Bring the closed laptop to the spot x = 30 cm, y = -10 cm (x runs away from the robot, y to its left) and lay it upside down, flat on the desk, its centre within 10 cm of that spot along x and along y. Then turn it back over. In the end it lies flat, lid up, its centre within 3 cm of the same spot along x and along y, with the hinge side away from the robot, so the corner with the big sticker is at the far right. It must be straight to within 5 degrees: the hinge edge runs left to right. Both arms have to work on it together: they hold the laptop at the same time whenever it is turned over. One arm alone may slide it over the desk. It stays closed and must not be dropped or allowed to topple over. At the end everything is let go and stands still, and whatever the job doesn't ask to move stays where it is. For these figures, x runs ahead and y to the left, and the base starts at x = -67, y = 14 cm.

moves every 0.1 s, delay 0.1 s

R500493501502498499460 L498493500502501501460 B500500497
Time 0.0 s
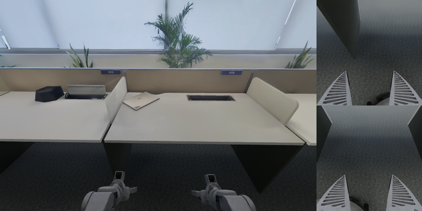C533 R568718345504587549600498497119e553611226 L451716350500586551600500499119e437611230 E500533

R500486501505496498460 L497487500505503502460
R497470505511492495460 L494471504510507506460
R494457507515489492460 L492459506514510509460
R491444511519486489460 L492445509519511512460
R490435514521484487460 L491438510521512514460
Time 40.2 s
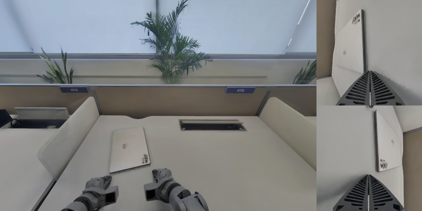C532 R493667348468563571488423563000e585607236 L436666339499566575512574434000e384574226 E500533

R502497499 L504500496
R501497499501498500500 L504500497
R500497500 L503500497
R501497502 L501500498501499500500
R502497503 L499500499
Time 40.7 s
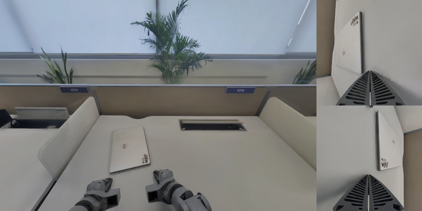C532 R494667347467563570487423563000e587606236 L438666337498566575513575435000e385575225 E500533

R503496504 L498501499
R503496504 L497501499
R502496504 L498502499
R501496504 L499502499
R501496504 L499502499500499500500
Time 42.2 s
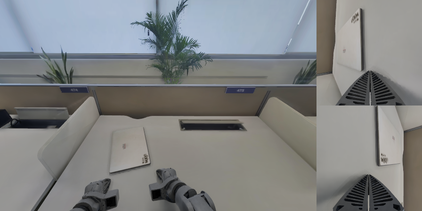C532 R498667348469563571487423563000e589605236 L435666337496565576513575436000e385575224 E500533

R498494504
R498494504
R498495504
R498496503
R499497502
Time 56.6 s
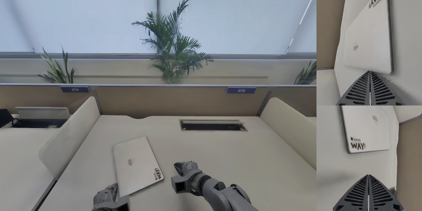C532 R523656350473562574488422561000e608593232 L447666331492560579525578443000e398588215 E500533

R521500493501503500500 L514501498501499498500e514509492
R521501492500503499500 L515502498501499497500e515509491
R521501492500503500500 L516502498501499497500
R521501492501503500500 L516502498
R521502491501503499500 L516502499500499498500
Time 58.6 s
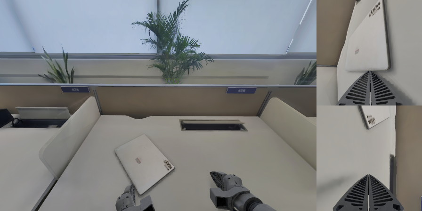C532 R566654338494558581499419559000e623568215 L466666331486553583537581455000e423600207 E500533

R519506487499503500500 L516501500501499498500
R515504490499503500500 L511496500
R511501494 L501492499
R507498500501501500500e495501488 L484487508498509502500
R500500499e493505487 L471488515494518504500
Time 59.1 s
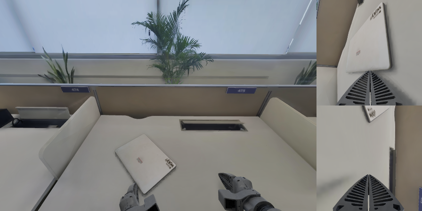C532 R574653336498558582501418558000e622566209 L466664332489554583537580453000e419597209 E500533

R499503498 L458490532491528508500
L475495524493522506500e433460529
L473494530493527508500
L482501519493520505500
Re496503493 L469488542497524509500
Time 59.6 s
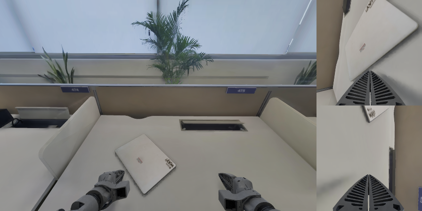C532 R573654336498558581501419558000e620567207 L448659350517565574502575434000e387575227 E500533

Re495504492 L474490539496519506500
R500502499 L453470569499527510500
L461478578497536510500
L456472598500541511500e502481604
L464479588499537509500e517501605
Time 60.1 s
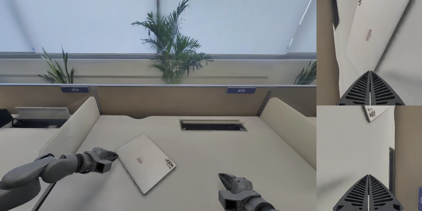C532 R573654336498558581502419558000e619568205 L438658371537571560468570436000e379561248 E500533

L474478568499527506500e518504584
L485486558498527505500e528501594
L493487543499520503500e525497576
Re496502495 L501494527498515502500e523493561
Re496502494 L504499516498510501500
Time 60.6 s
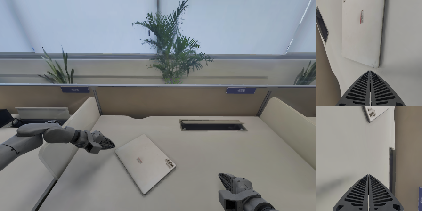C532 R573654336498558581501419558000e619568205 L431659388548577541443563448000e386562277 E500533

L503501508499505500500
L503495506
L501497503
hold
hold
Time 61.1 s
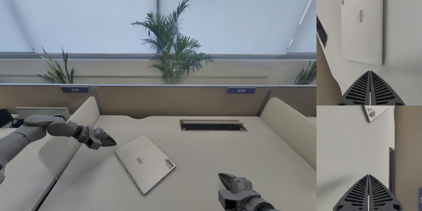C532 R573654336498558581502419558000e618569204 L431660390550578538441563450000e391560286 E500533

hold
hold
hold
L500504500
L500509499
L501516496
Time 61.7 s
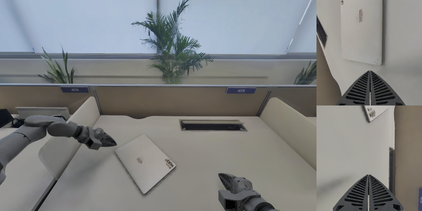C532 R573654336498558581502419558000e618569204 L431661390550578538440563450000e391561286 E500533

L503519493500501500500
L505516487
L507509485
R499500498 L506505481499497500500
R499501497 L509506475499496499500
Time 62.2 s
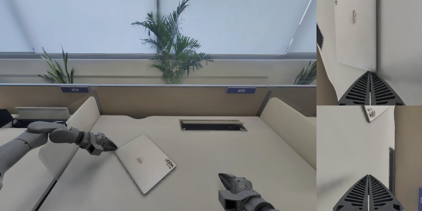C532 R573654336498558581501419558000e618569204 L433666386549578539441563450000e389563281 E500533

R498502497 L510506473499495498500
R498502497 L509506472499495498500
R498501497 L510506471499496499500
R499500498 L510506471499496499500
R499500498 L511506472499495498500
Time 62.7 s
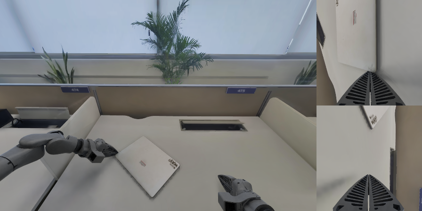C532 R572655334497559581501419559000e618569203 L436666376547576545447565445000e383564265 E500533

R499500497 L512506473499495498500
R499500497 L514506472499495498500
R499500497 L514505472500495498500
R499501497 L515504472500495498500
R499501497 L515504473499495498500
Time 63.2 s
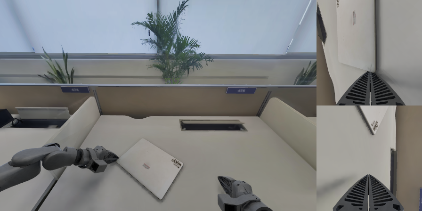C532 R572656333497559581501419559000e618569203 L440667367543574552455567441000e379561254 E500533

R499500497 L516503474500495497500
R499500497 L516503475500494497500
R499501497 L517502476500494498500e500507475
R499501498 L517501477500495498500e502510474
R499500498 L518502477501495497500
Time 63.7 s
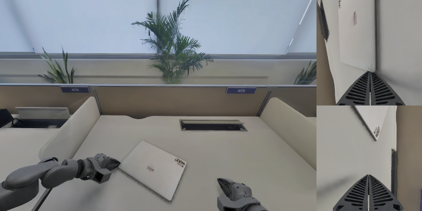C532 R571657331497559581501419559000e617569202 L444666359538572558463570439000e378561243 E500533

R500500498 L518501478501494497500
R500500498 L518501479501494497500
R500500498 L518500480501495498500
R500500498 L518498482501495498500
R500501497 L519498483501494498500
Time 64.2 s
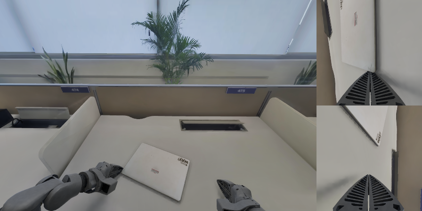C532 R570657330497559581501419559000e617569201 L450666351533569565471573437000e380566234 E500533

R500501497 L518498483502494498500
R500501497 L518498484502494497500
R500501497 L518498484501494497500
R500501497 L520498484501494498500
R500501498 L520498485502494498500
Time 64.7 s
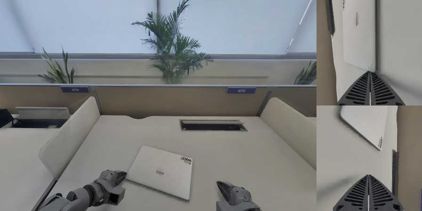C532 R569658328497559581501419559000e616569200 L456666344526566571480575437000e384573226 E500533

R500501498 L519498486502494498500
R500500498 L518498486501494498500
R500500498501501500500 L519498487501494498500
R500500498 L519499487502494498500
R500500498 L520499487502494498500
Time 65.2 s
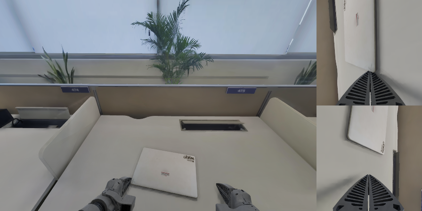C532 R568659327497559581502419559000e616570199 L464666337519563576487578439000e391582220 E500533

R500500498 L520499488501494498500
R500500498 L519499489501494498500
R500500498 L518499490502493499500
R500501498 L518500490502493499500
R500501498 L516501490501494498500
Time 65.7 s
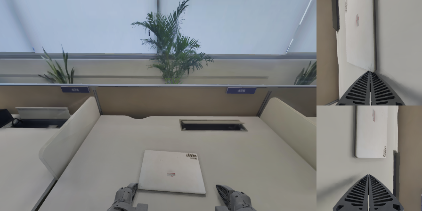C532 R568660325497559581502419559000e615570199 L472666331511560579495580440000e402591214 E500533

R500500499 L514501490501495499500
L506501494
L498501498
L497501499
L498500499
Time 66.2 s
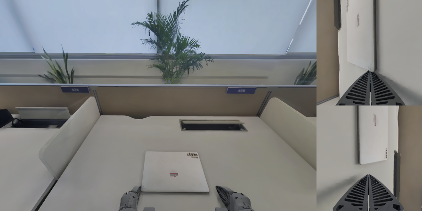C532 R567660325497558581502419559000e615570198 L475666329508559581498581441000e408594210 E500533

hold
hold
hold
R498502504 L498500502
R496504509501501500500 L497500504
R494508511 L497501506
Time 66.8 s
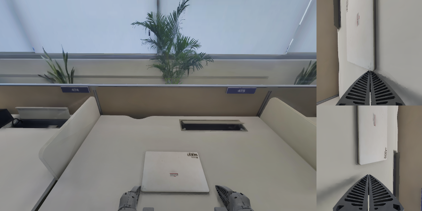C532 R566661326498558582502418558000e614572199 L474666329508559580498581441000e408594211 E500533

R492511512 L496501507
R491512510500499500500 L496502507500499500500
R490512509 L497503506
R487509503 L502503503
R487504500 L506503500
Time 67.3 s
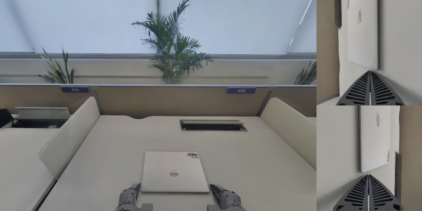C532 R562666330498557582501418557000e610579201 L473666333508558581499581441000e408595212 E500533

R490502497499499501500 L508502497
R492502495 L507502496500501500500
R491502495498499502500 L506502495
R489502494498498502500 L508501495499501499500
R490502495499498502500 L508502495
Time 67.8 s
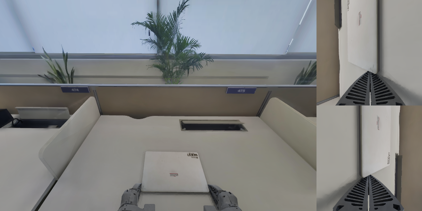C532 R560666329498557582501418557000e608581201 L475666332507558581498581442000e410596212 E500533

R490502495499498502500 L508502495
R490502496499498502500 L508502496
R490502496499498502500 L508502496
R490502496499498502500 L508502496
R490502497499498502500 L508502496
R490502497499498502500 L508502496
R490502497498498502500 L508502496
R489499496499498502500 L508499496
R488497496499498503500 L509496496
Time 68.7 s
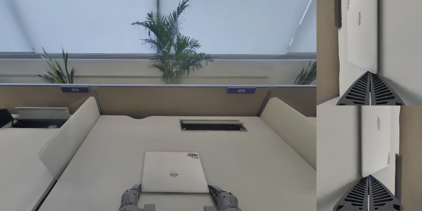C532 R560666329498557582501418557000e609580200 L475666332507558581499581441000e409596212 E500533

R488490497499498503500 L509490496500502498500
R488484498 L510484497
R488485498 L509486498
R489489499501498502500 L509490499
R489493499 L509494498
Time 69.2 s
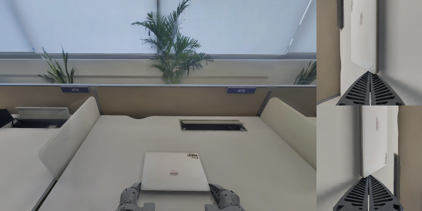C532 R560662328498558582502418558000e610578201 L475662331508559581499581441000e409595211 E500533

R488495499 L509496499
R488496499 L509497499
R488496499 L509497499
R488496499 L509498499
R488496499 L509498499
R488496499 L509498499
R488496500 L509498499
R488494499 L509495499
R488491499 L509492499
R488485499500497502500 L509486499501502499500
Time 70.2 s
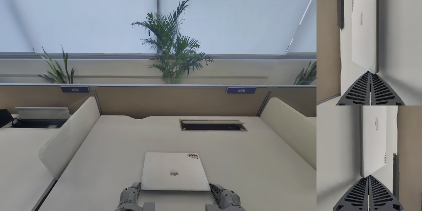C532 R560661328498557582502418557000e611577200 L475660331508559581499581441000e408594211 E500533

R488481499500497502500 L509481499
R488479498501498502500 L509479498501502499500
R488478497 L508479498502502499500
R489478498 L509479497
R489477498501497501500 L509479497501502499500
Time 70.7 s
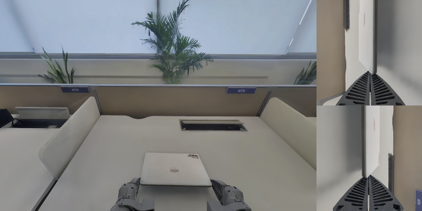C532 R560651328498556583502417556000e614574201 L475651332508556582499583444000e407593210 E500533

R489477499502497501500 L508478497
R489477498502498502500 L508479497501502499500
R489476498 L508478498502501500500
R490477498501498501500 L508479497
R490477499502497501500e501493494 L508479497501502498500
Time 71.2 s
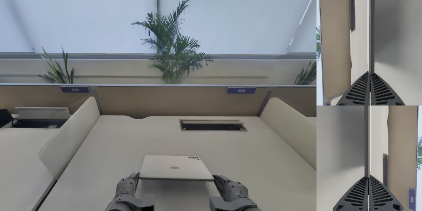C532 R560641328498554584502416554000e616570201 L475640332507554584498584446000e407593209 E500533

R490476500502497501500e499493491 L508479498
R488479496 L506480498501502500500
R488478497501498502500 L506479499502501500500
R490476499 L508478499
R491476499502498501500e498494490 L508479498501502499500
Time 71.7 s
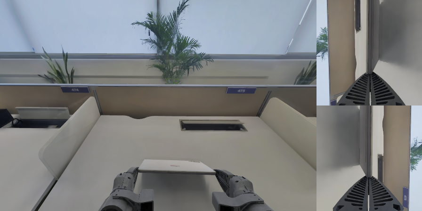C532 R560629328498551586502414551000e617566198 L475629332507552585499586448000e407592207 E500533

R491476500502498501500e495495486 L508479498
R490480498 L507482498501502500500
R490484500501498501500 L506486498
R491487501502498501500e496498491 L507491498
R491493500e495498491 L507496498
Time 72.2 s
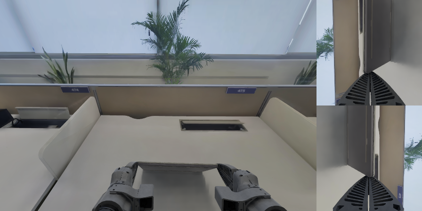C532 R560623328498549587502413549000e616565196 L475622331508551586498586449000e408592206 E500533

R491495500501497501500 L507498499
R490496500500497501500 L506499499
R490496500 L506499498
R490496500 L506499498
R490496500 L506499499
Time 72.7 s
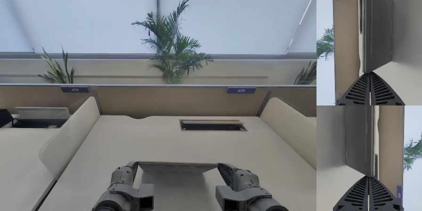C532 R560622328498549587502413549000e616565195 L475622331508551586498586449000e408592207 E500533

R490496500 L506499499
R490496500 L506500498
R491495503 L506498502
R491494507 L507497505
R491492513 L507495511
R492491518e494518507 L506494516
R492491521e492523509 L506495520
